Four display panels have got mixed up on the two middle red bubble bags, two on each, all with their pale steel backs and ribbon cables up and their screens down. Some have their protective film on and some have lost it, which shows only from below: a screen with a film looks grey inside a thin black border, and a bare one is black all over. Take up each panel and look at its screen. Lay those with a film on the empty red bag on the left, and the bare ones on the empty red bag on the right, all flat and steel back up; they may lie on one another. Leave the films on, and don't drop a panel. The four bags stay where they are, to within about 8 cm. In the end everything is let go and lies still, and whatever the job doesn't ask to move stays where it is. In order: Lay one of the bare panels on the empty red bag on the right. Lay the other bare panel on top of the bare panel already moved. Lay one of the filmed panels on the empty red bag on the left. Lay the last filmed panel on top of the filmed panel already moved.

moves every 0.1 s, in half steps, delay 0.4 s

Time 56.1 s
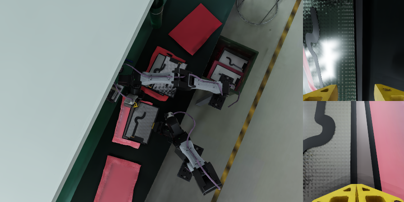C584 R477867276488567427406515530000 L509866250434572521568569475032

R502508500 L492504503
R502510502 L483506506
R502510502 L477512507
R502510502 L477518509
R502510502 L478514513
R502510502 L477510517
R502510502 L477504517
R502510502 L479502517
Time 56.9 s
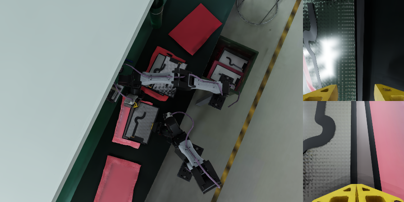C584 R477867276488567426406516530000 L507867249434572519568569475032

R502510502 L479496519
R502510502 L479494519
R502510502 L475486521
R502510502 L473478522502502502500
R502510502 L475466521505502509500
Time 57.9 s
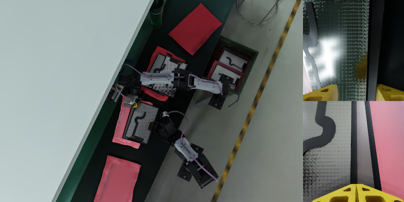C584 R477867276488566426406516530000 L502869250434573519568568474032

R503510505 L466418523521498550492
R503510505 L460418525522496544492
R503510505 L454426528521496535489
R503510505 L453438530520496527493
R505510505 L458458528515498520490
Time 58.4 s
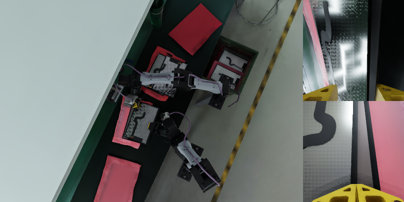C584 R476867276487566426406515530000 L501864250425563522558578474031

R505512505505500497500 L460474523512498516493
R505510505 L465480521510498512500
R506510503 L471476520510500512500
R506510503 L479476519511500510500
R505510505 L487478518511500510500
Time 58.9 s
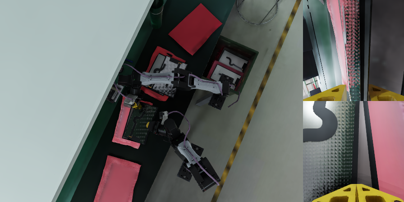C584 R476867276487565425406515530000 L497860252418552525548585478015

R505510505 L490484515509500507487
R506510503 L492488513509500507487
R506510503 L494492511507500507495
R508510503503500494500 L501506508
R508510503503500494500 L499506510
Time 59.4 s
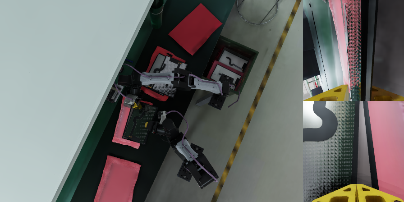C584 R476867276487565425406515530000 L495860253417550525546586480009

R508510503503500494500 L499504508
R508510503503500494500 L499504508
R508510503503500494500 L499504508
R508510503503500494500 L499504508
R508510503503500494500 L499504510
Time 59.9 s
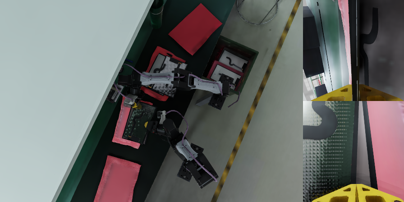C584 R476867276487565426406515530000 L494858253415546525543589482003

R498490514501502496500 L501504508
R491470523498502498500 L501504508
R486446557484504502500 L503498507
R485418591468508510500 L505490507
R502392615459528506500 L507470505
R518366628454548499500 L508450503
R548328632444570494540 L504420503510498499497
R545274634443586504540 L499396506520496501497
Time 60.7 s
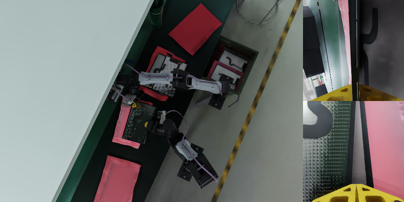C584 R475868278489565425406519529000 L494858253415546525543589482003

R570254615441594506530 L493378505557484498497
R581246595437598513506 L490374499586474494497
R598264520433592519500 L483382490607468487497
R602278462430586524500 L474382482620466483497
R603302416427580528500 L467386479622470481497
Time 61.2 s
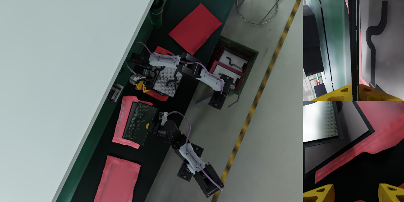C584 R489858302471550418432550554040 L496849252416547526545588485003

R626310381421584529500 L465386479622476483497
R618316382429578532500 L469402490601486488497
R600314395437572542500 L476414501579494495497
R563326438449558547500 L486428514554502502497
R522346487463542549500 L489434519537504507497
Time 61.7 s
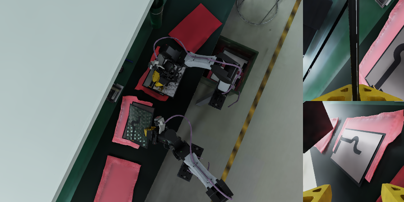C584 R507839305436534431472573562043 L493832246413538531549575545003

R486368524478528543500 L491432519529504512497
R484396526491518537500 L490432517522502513497
R496412516499508534500 L488432512520502515497
R501412508505504535500 L488432512518502517497
R503416507507500535500 L488436510516500516497
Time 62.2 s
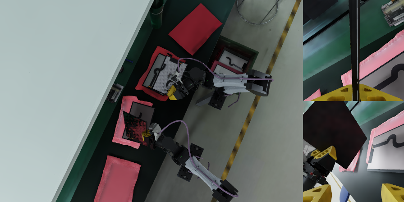C584 R522826288417517447487587548043 L490828243414536536551551569003

R504422503507500533500 L491446509514500514497
R502436502506498527500 L493466505509500509497
R502456498505498519500 L498486502503500505497
R500472498505498511500 L498500500
R498482498503498507500 L500504500
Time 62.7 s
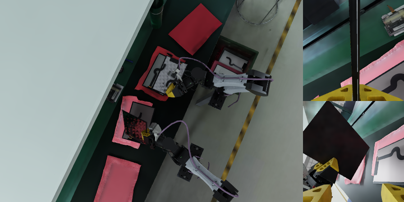C584 R520821290413511452486588545043 L489822245413531539550548572003

R498490500 L500504500
L500504500
L500504500
R500506500 L500504500
R500506500 L500504500
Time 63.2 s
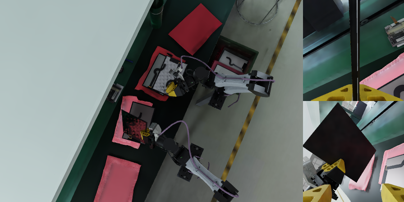C584 R521814290412503452478586547043 L489819245412527540548547574003

R500504500 L500504500
R500504500 L500504500
R500504500 L500504500
R500504500 L500504500
R500504500 L500504500
L500504500
hold
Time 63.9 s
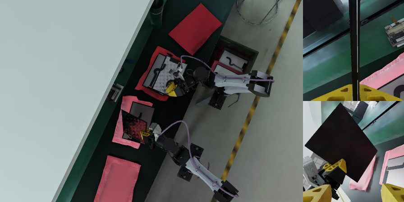C584 R521814290412503452477585547043 L489819245412527540548547574003

hold
hold
hold
hold
R497500508494496497500 L505504505495510503497
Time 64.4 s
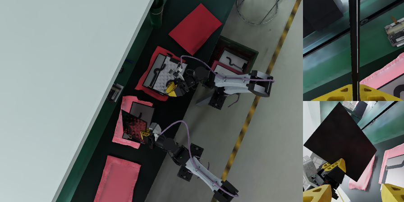C584 R521814290412503452477585547043 L489819245412527540548547574003

R494502515489490494500 L508502511489522508497
R486506528479480489500 L517502525477548523497
R483506534470472484500 L527502538468572538497
R482502530466464481500 L539502554464592551497
R485496522464458481500 L549502568463606561497
R480496511464456481500 L555500579468614570497
R477502507465456477500 L561498582475618577497
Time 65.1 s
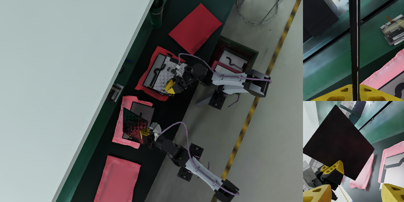C584 R518816295414505450481589542043 L489819246416527547554554565003

R475504488467456473500 L567492580484618583497
R475502476468458471500 L570482575493616588497
R484502469473466474500 L569468569507614594497
R490506468479472477500 L566462562516610597497
R500508474484480482500 L562470547521594582497
